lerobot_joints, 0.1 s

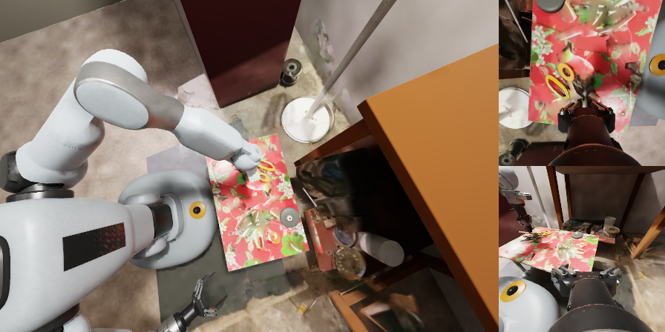R joints -120 74 70 137 20 -32 -36, 300 -317 135, 78 23 -59, 29 -96 0, 102. L joints 130 78 -54 -82 -80 29 36, 519 167 62, -1 5 -100, -99 -16 0, 15. Camera 504 40 888, 4 14 -99, 97 -23 0
{"right_j1.pos": -120.0, "right_j2.pos": 74.1, "right_j3.pos": 70.3, "right_j4.pos": 136.9, "right_j5.pos": 19.7, "right_j6.pos": -32.5, "right_j7.pos": -35.9, "right_grip.pos": 100, "left_j1.pos": 130.2, "left_j2.pos": 77.7, "left_j3.pos": -54.0, "left_j4.pos": -81.8, "left_j5.pos": -79.8, "left_j6.pos": 29.3, "left_j7.pos": 35.7, "left_grip.pos": 14}

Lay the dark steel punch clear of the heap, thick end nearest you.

{"right_j1.pos": -120.0, "right_j2.pos": 74.1, "right_j3.pos": 70.3, "right_j4.pos": 136.9, "right_j5.pos": 19.7, "right_j6.pos": -32.5, "right_j7.pos": -35.9, "right_grip.pos": 100, "left_j1.pos": 126.9, "left_j2.pos": 77.4, "left_j3.pos": -53.9, "left_j4.pos": -83.1, "left_j5.pos": -79.8, "left_j6.pos": 29.8, "left_j7.pos": 37.5, "left_grip.pos": 0}
